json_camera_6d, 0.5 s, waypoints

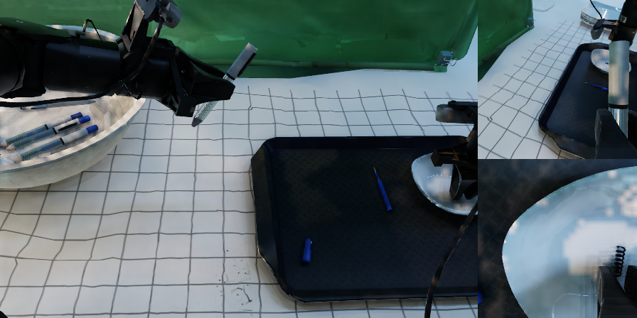R 358 48 635, -3 71 71, 100 4 0, 15. L -23 -95 495, 85 2 52, 40 62 -68, 13. Camera 518, 3 -67 -74
{"right": {"position": [0.358, 0.048, 0.635], "rotation": [0.024, -0.707, 0.707, 0.999, 0.035, 0.001], "gripper": 0.015}, "left": {"position": [-0.023, -0.095, 0.495], "rotation": [0.339, -0.785, -0.518, 0.399, 0.619, -0.677], "gripper": 0.013}}

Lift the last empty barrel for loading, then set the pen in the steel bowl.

{"right": {"position": [0.359, 0.054, 0.646], "rotation": [0.023, -0.709, 0.705, 0.999, 0.035, 0.002], "gripper": 0.015}, "left": {"position": [-0.022, -0.096, 0.492], "rotation": [0.337, -0.780, -0.527, 0.391, 0.626, -0.675], "gripper": 0.000}}
